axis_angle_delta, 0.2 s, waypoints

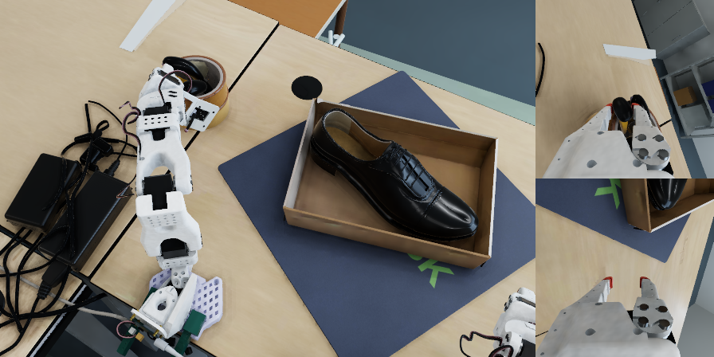R 154 -192 94, 58 -6 -81, 81 0 58, 29. L 250 392 92, 68 56 -48, 70 -27 66, 21. Camera -140 -5 695, 44 23 -87, 48 -88 1

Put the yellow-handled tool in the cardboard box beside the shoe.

right gripper: 3.0
left position: -0.5 0.1 1.7; rotation: -0.61 0.77 0.17 2.3; gripper: 0.0
